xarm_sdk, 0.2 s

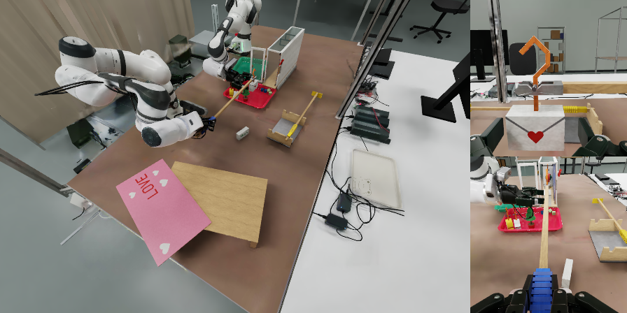R 416 -638 246, 4 86 -50, 100 -4 1, 24. L 431 -221 202, 100 -5 -8, -5 -100 0, 87. Camera 846 -1158 864, -30 51 -81, 87 48 -2
right.set_servo_cartesian([416.2, -637.6, 245.8, 179.1, -59.9, 88.4])
right.set_gripper_position(236)
left.set_servo_cartesian([430.6, -221.4, 201.7, -176.4, -85.6, -6.7])
left.set_gripper_position(848)

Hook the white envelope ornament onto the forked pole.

right.set_servo_cartesian([416.1, -637.8, 245.6, 179.2, -59.9, 88.4])
right.set_gripper_position(4)
left.set_servo_cartesian([383.3, -197.6, 217.2, -173.9, -82.0, -8.3])
left.set_gripper_position(849)
